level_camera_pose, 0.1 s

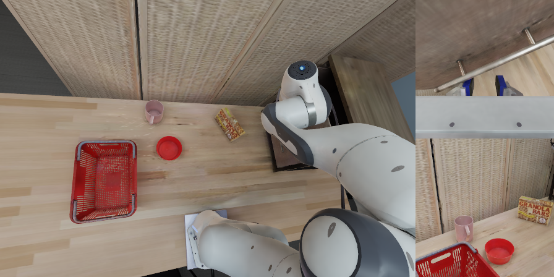R 523 553 339, 57 82 5, -26 24 -94, 36. Camera 868, 28 91 31, 96 -30 0
R631638335557582505474524406036

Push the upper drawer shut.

R636638336557582506475524406036
